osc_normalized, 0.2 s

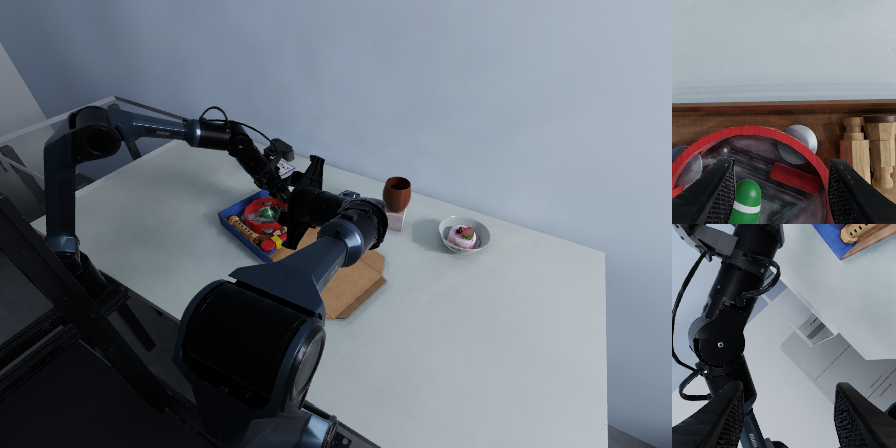R 269 -81 269, 27 90 -34, -70 -6 -71, 45. L 448 93 92, 41 -9 -91, -26 -96 -2, 47. Camera -109 -429 657, 63 39 -67, 52 -85 0

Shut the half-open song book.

[0.000, 0.000, 0.000, 0.000, 0.000, 0.000, 0.07, 0.093, 0.076, 0.005, -0.018, -0.014, 0.015, 0.05]
